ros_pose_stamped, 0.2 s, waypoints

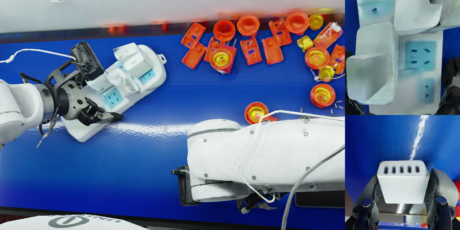R 213 -111 19, 1 -10 -99, 99 17 0, 62. L 364 207 14, 32 -45 -84, -80 -60 1, 107. Camera 155 -201 848, 19 29 -94, 6 -96 -29
right_pose: {position: {x: 0.2132, y: -0.1114, z: 0.0186}, orientation: {x: 0.643, y: 0.764, z: -0.034, w: 0.037}}
right_gripper: {position: 0.0617}
left_pose: {position: {x: 0.3635, y: 0.2074, z: 0.0141}, orientation: {x: 0.857, y: -0.429, z: 0.253, w: 0.133}}
left_gripper: {position: 0.1067}

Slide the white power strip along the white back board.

right_pose: {position: {x: 0.2132, y: -0.1104, z: 0.0184}, orientation: {x: 0.640, y: 0.767, z: -0.035, w: 0.037}}
right_gripper: {position: 0.0778}
left_pose: {position: {x: 0.3857, y: 0.2232, z: 0.0134}, orientation: {x: 0.825, y: -0.490, z: 0.242, w: 0.143}}
left_gripper: {position: 0.0877}
